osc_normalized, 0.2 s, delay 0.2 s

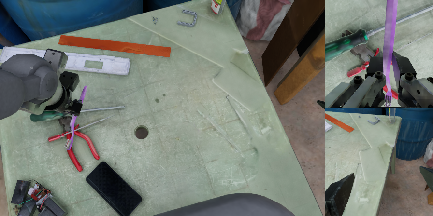R 294 -453 243, 75 30 -60, 38 -93 2, 88. L 446 173 100, 12 -6 -99, -49 -87 -1, 13. Camera 103 8 916, 34 -8 -94, -24 -97 0

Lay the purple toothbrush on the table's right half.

[0.000, 0.000, 0.000, 0.000, 0.000, 0.000, -1.00, -0.032, -0.148, 0.014, -0.015, -0.009, -0.239, 1.00]
